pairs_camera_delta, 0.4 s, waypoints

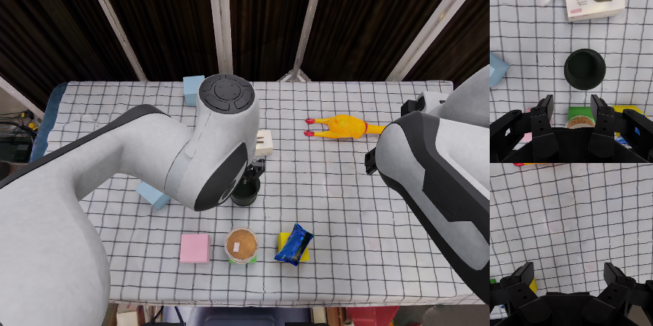R 318 23 620, -1 37 93, 98 18 -6, 85. L -28 34 654, -2 37 93, 100 1 2, 47. Camera 838, 1 -37 -93

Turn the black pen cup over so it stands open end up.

R: position x=+0 y=+1 z=+0 rotation rx=-0.1 ry=-0.1 rz=+0.1 | L: position x=-6 y=+7 z=-1 rotation rx=-0.4 ry=+0.9 rz=-0.9 grip=+1
